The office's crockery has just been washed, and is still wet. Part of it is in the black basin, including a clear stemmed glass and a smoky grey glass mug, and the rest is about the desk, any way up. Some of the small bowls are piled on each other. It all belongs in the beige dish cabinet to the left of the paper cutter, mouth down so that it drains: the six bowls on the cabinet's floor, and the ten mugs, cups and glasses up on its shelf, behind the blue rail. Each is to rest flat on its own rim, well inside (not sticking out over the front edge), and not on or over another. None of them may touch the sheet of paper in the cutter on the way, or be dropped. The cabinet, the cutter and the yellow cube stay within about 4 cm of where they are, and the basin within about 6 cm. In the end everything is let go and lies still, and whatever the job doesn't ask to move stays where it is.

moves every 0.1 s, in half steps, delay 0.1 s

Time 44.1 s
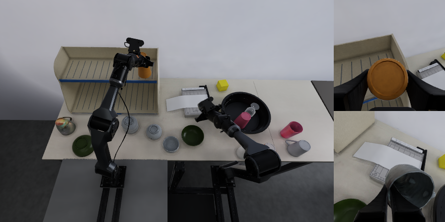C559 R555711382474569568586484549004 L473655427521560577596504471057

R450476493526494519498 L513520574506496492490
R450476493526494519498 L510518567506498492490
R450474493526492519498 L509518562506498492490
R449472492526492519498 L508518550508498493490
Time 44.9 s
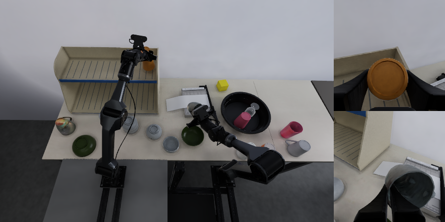C559 R540707376457547577584491553004 L475662446522554581596502473057

R457474488521488515498 L504522515
R463480493517492515498 L503520510498498496490
R475486497513494510498 L501516506
R478488499512494507498 L502510501
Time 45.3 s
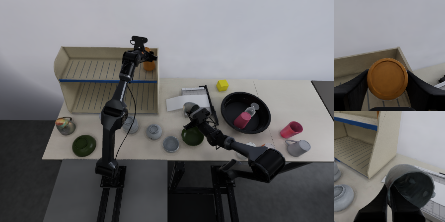C559 R534705373450537578582494556004 L476665449522553582596502473057

R480490497511496508498 L500506500
R478490496511494508498 L500506500
R479490495512494507498 L500508500
R481488496511494508498 L500508500
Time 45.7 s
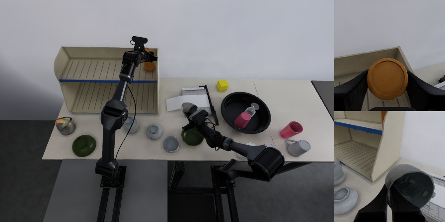C559 R531704372447532578581495558004 L476666449522554582596501473057

R481490496511494506498 L500506500
R484492498509496504498 L500506497
R487494500508496503498 L500506497
R492494504506498502498 L500506497
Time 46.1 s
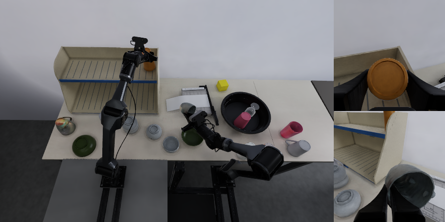C559 R529703371444529578580496559004 L476666449522553582596501473057

R494494505 L500506497
R492496504506498499498 L500506497
R492496504506498499498 L500506497
R495494504 L500504497
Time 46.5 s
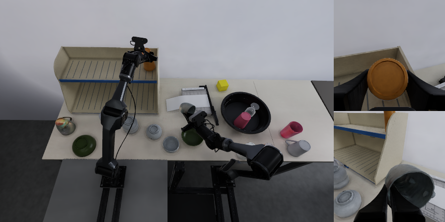C559 R529703371444528578581496559004 L476666449522553582596501474057

R496494502 L501504498
R496494502 L501504498
R497496500 L501504498
L501504498
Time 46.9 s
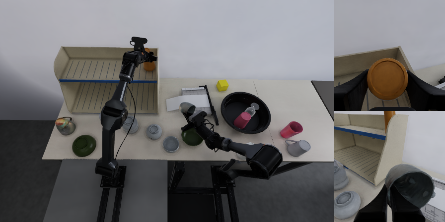C559 R529703371444527578580495559004 L476666449522553582597500474057

L501504498
L501504498
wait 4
L500508500
L500512500
L500510500
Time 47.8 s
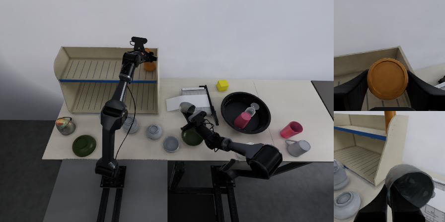C559 R529702371444527578580494560004 L476666449522553582597500474057

L500510503
L500510503
L500510503
L500510503
L500510503
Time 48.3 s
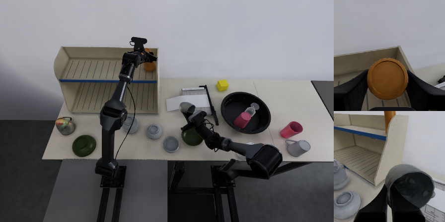C559 R529702371444527578580494560004 L476666449522553582597500474057

L500510503
L500508503
L500508503
L500508503
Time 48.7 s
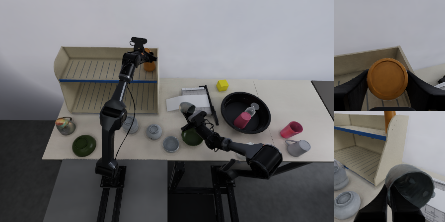C559 R529702371444527578580494560004 L476666449522553582597500474057

L500508503
L500508503
L500508503
L499506502
L499506502
L499506502
L500506500
L500506500
L500506500
L500504500
L500506500
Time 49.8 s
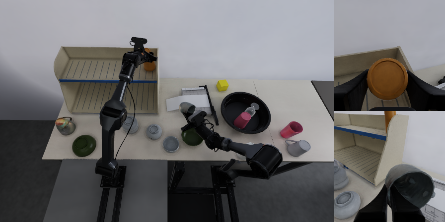C559 R529702371444527578580494560004 L476666449522552582597500474057

L500506500
L500504500499500502514
L498504499499500502511
L498504499499500502509
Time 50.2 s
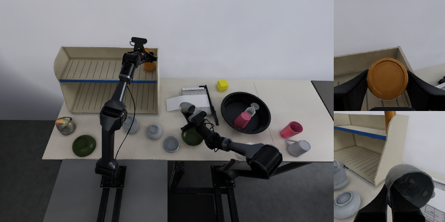C559 R529702371444527578580494560004 L476666449522552582597500474058

L498484499
L498458499510500497500
L500454497511500498500
L500460497510500497500
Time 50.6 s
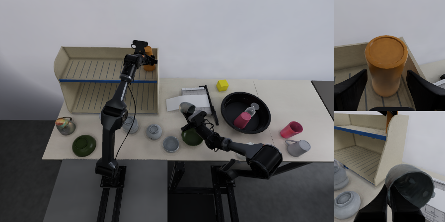C559 R529702371444527578580494560004 L476673449521557579597500474067

L500472497507500498500
L499472484
L499470472501500496500
L504478451492500491500
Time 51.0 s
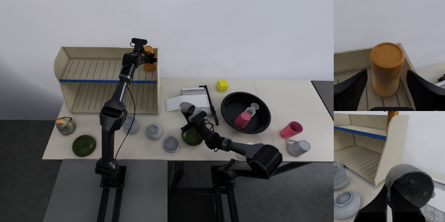C559 R529702371444527578580494560004 L475668448522555581597500474067

L511492438483500485500
L526518427471500476500
L539538424463500470500
L550552425458502466528
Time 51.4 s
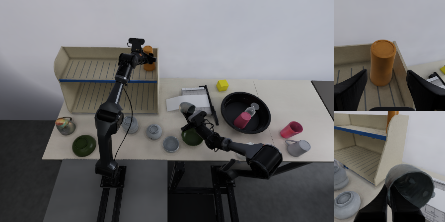C559 R529702371444527578580494560004 L476663438526557578596490475067

L553558428455502467528
L556558432455500467516
L556556432455500467500
L556554432454500468500
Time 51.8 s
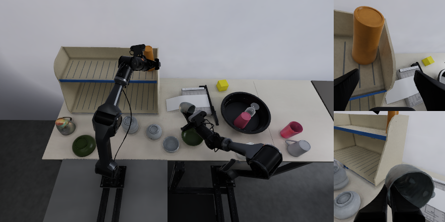C559 R529702371444527578580494560004 L483669428537566565593468480095

L556554432454500468500
L554554433454500468500
L554552433454500471500
L556552434454500471500
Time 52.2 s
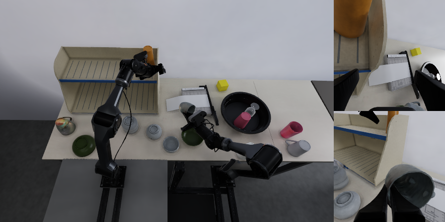C559 R529702371444527578580494560004 L491676418548572550586449491095

L554550433453500470500
L554548433451500472500
L554546433451500472500
L554546433450500473500
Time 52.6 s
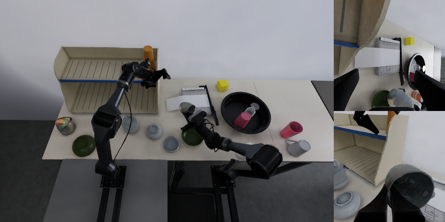C559 R529702371444527578580494560004 L499682409559573535576436506095

L556550434450500473500
L555550436449500475500
L554552438449502475500
L552552439448502476500
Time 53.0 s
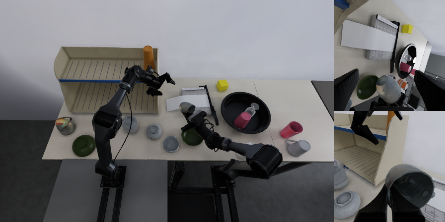C559 R529702371444527578580494560004 L507686401569570520566428523095

L551552441448502476500
L538542456460502483500
L534538458463502485500
L531534461466502485500
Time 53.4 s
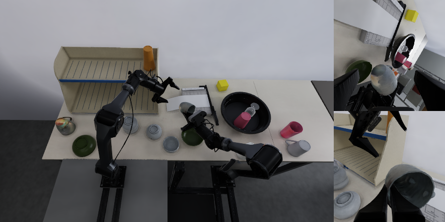C559 R529702371444527578580494560004 L513691395576564507558428538095

L531534461465502487500
L525530469473502490500
L521528471474502491500
L519526471476502492500
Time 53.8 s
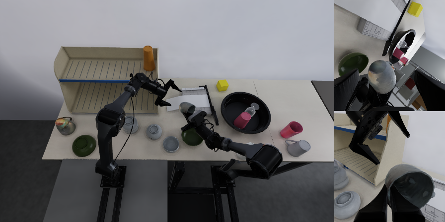C559 R529702371444527578580494560004 L517694391581559500552429548095

L519526471476502492500
L519528471476504492500
L517526473476504492500
L517526473476504492500
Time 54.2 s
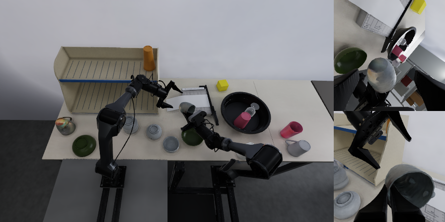C559 R529702371444527578580494560004 L519696389583556497548431553095

L515524473479504495500
L512520477484504495500
L507518480487504498500
L505516484488504499500
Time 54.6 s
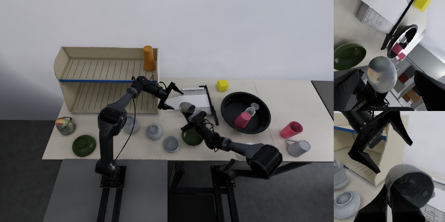C559 R529702371444527578580494560004 L520697388584553494547432557095

L505516484488504499500
L505516484490504500500
L503514485493504500500
L503508490
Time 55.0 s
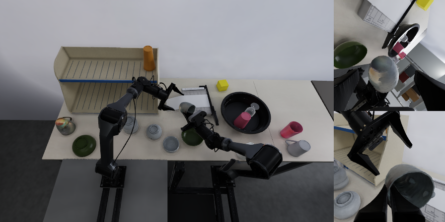C559 R529702371444527578580494560004 L521698387585553492547434558095

L501502496
hold
hold
hold
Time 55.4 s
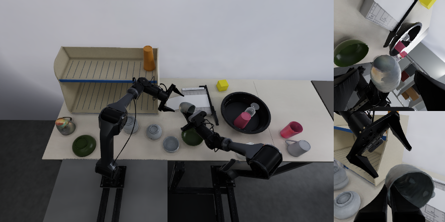C559 R529702371444527578580494560004 L521699386585552490547435559095

hold
L515506493498500499500
L530512487
L540518483497498500500
L542520487
L529516494500496500500
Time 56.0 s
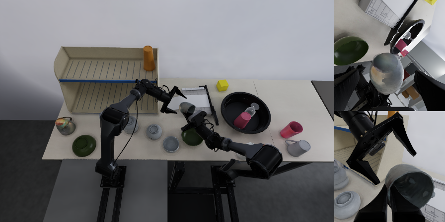C559 R529702371444527578580494560003 L526700383585552488548436560095

L524514498
L522512501
L522512501500498500500
L520510500
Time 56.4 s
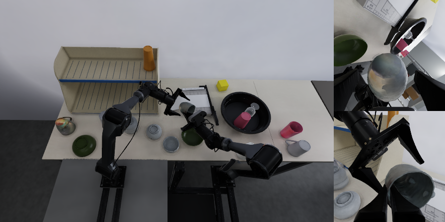C559 R529702371444527578580494560004 L530703381585552488547436561095

L516508502
L516506505
L512502507
L512502507
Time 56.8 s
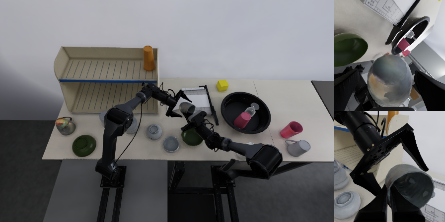C559 R529702371444527578580494560004 L533704379585552487548437561095

L512500507
L510500507
L507498508
L503496510
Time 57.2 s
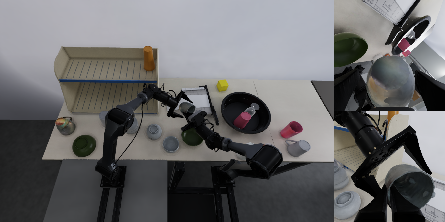C559 R529702371444527578580494560003 L534705379585552487548437561095

L503496510
L503496510503496500460
L503496510503496500460
L501496508503498500460
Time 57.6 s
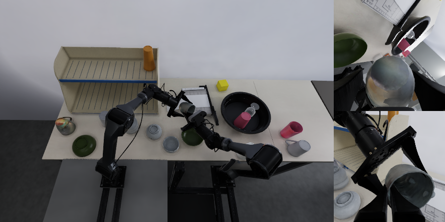C559 R528702371444527578580495560004 L534705379585552487548437561072

L499498504503500500460
L500498503503500500460
L500498503502500501460
L500498503502500501460
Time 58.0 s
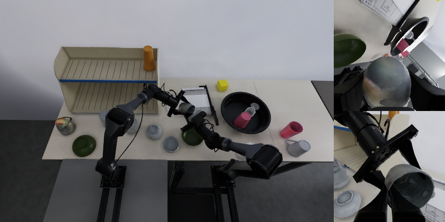C559 R528703371443527578580494560004 L534705380585552488547437561061

hold
hold
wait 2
R500502500500500500521
R500502500500500500521
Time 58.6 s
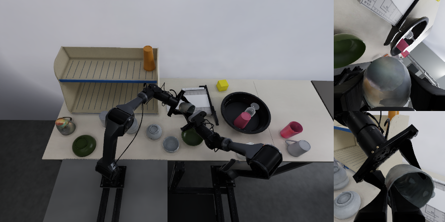C559 R528702371443527578580494560003 L535705380585552488547436561061

R500502500500500500514
R501508498 L500496497
R501510498 L500492497
R501510498 L500492497
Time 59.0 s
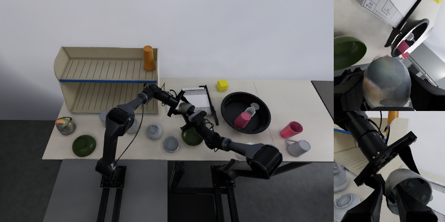C559 R528701371443525579580494560023 L534706381584553489548437561061

R501510498 L500494497
R501510498 L500494497
R501508498 L500494497
R511504486 L500494497
R520498473 L500494497
R526498462497500500500 L482488504507502500490
R527500463 L465482514514504501490
R537504467496506502500 L443478523525508503490
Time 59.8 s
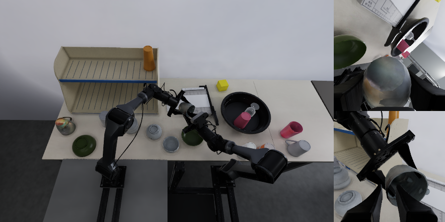C559 R531700367443525578580494560023 L534704380584552489548436560061

R545508469495510504500 L427480531531508505490
R565514479495518504540 L421482533533508509490
R578520488492524504540 L419482532534508511490
R587522500493530502540 L419484529534508511490
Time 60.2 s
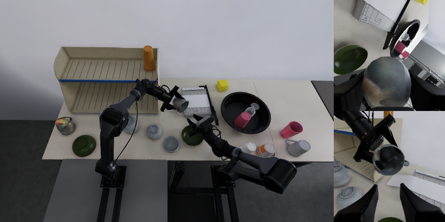C559 R538701363447525581583497556047 L523699385583555494551428547061

R590522509492534501538 L420484528534508511490
R591520515492536501526 L418486527533508512490
R593520516492538501510 L417488525532506514490
R593520516492538501500 L417488525534506515490
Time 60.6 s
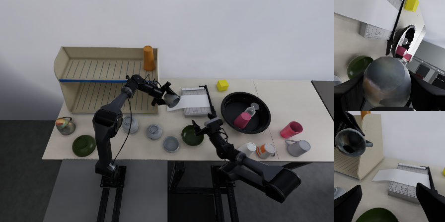C559 R552704364462527588592500539094 L511695390581559502556423531061

R592522513492538501500 L418486527534504515490
R593522512492538501500 L418486527535504516490
R592522511492538501500 L419486529535504516490
R591520508492540501500 L419484532535502516490
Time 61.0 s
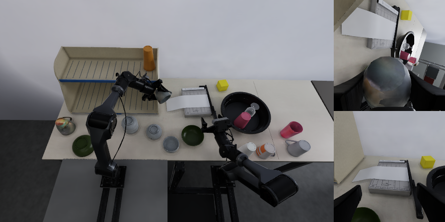C559 R567706367482530594598501519094 L498690395577563511561422515061

R591520505489540502500 L419482535537502515490
R594520505489540502500 L420480538538502516490
R594518505490540503500 L420478538537502517490
R590514507490540503500 L419478535536502519490
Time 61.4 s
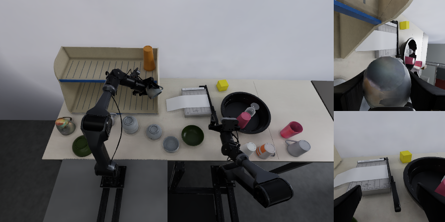C559 R582708368502533594600503496094 L486686399573564522566425499061

R590514507490540503500 L418474534536502519490
R592514506490542503500 L416472533536500519490
R594514505490540503500 L416470533534500518490
R595510503492540501500 L419472539536500519490
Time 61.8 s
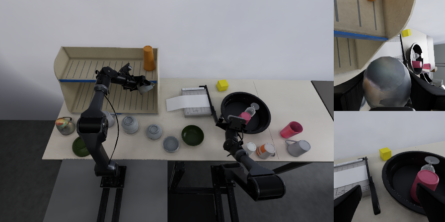C559 R596710369523538590597503474094 L473682404568565533572432486061

R595508503492540501500 L422476549537500520490
R593510502492538501500 L430482560539500521490
R594508500492538501500 L437486572539500521490
R594510497492538501500 L444494586539500521490
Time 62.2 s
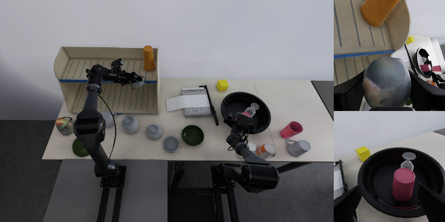C559 R611713370541543580589502454094 L463677410563564544577443472061

R594508497493538500500 L448502594536500522490
R594510495493538502500 L456506597535500521490
R595510493494536501500 L462506599536500519490
R594510490494536501500 L465508598536498519490
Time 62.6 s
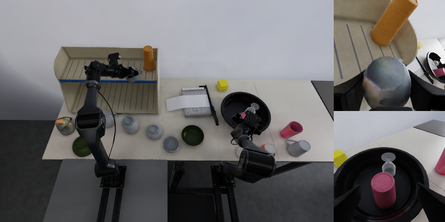C559 R624714369554547570579501439094 L457676421559561553581455461061

R594510490494536501500 L469510599536498519490
R594508490496534502500 L472510599535498521490
R596508489497534500500 L477512598535500521490
R594508487497532500500 L481514593533500519490
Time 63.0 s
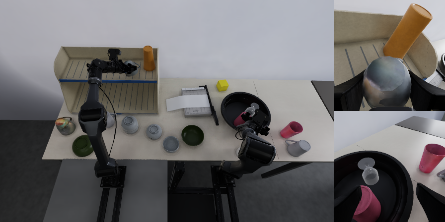C559 R641716368567549556564499424094 L452679436554556563584473452061

R593508489497532500500 L487514585531500518490
R594508487499532502500 L493514577528498516490
R592510486499532502500 L493512570525498513490
R592510486500530500500 L496510562523496509490
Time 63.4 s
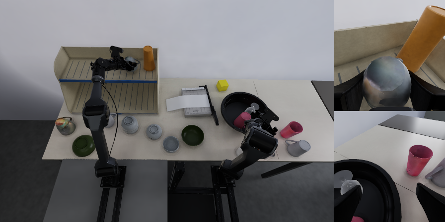C559 R655718367575551543551499414094 L451682448551552569584488447061

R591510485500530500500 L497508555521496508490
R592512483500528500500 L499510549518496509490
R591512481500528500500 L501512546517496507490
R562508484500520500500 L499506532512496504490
